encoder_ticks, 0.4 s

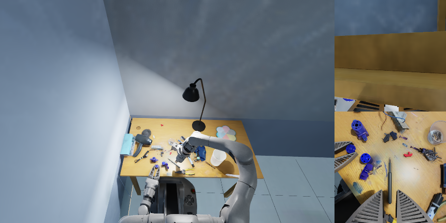R joints 22 -33 -113 -102 124 -59 -22, 474 -31 93, 12 16 -98, 80 -60 0, 25. L joints 123 -11 -4 -98 -173 30 19, 450 133 11, 98 -22 -3, 22 98 0, 26. Camera -68 74 1279, 67 -1 -74, 2 -100 3
2300,1674,757,889,3457,1373,1793,25,3447,1928,2005,937,82,2390,2259,26

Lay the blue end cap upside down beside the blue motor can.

2300,1674,757,889,3457,1373,1793,26,3445,1931,2002,937,80,2389,2266,40
